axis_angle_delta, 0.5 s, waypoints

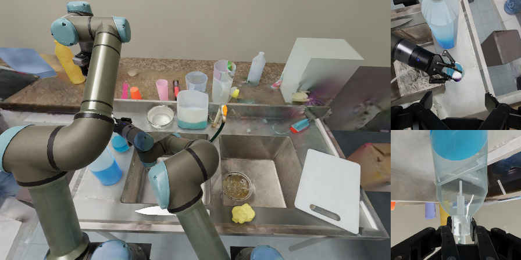R 604 438 190, 61 74 -28, -75 65 12, 31. L 634 427 394, -14 4 -99, 26 97 1, 87. Camera -57 2 951, 63 0 -77, 3 -100 3

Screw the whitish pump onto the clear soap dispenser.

right position: 0.0 0.0 -0.2; rotation: -0.49 0.87 0.01 0.7; gripper: 7.1
left position: 0.0 0.0 0.0; gripper: 8.8
